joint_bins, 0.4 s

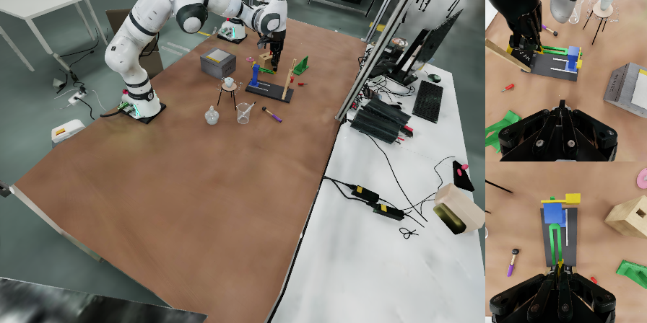R joints 27 46 28 -77 -30 123 -123, 524 32 158, 14 2 -99, -12 99 0, 7. L joints -18 -4 -25 -145 -29 156 56, 388 172 193, 11 -33 -94, -95 -31 0, 0. Camera 860 -1147 876, -22 54 -81, 89 46 7

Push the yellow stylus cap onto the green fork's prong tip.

128 127 128 126 128 129 129 1 128 128 128 128 128 128 128 0
